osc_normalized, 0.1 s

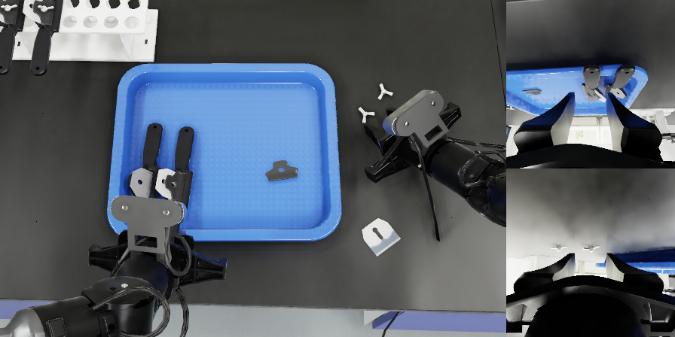R 378 -193 29, 68 48 -56, -61 79 -7, 37. L 186 117 83, 62 -6 -79, 9 100 -1, 38. Camera -3 0 846, 35 0 -94, 1 -100 0

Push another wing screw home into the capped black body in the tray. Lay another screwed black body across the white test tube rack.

[0.000, 0.000, 0.000, 0.000, 0.000, 0.000, 0.17, 0.000, 0.000, 0.000, 0.000, 0.000, 0.000, 0.09]
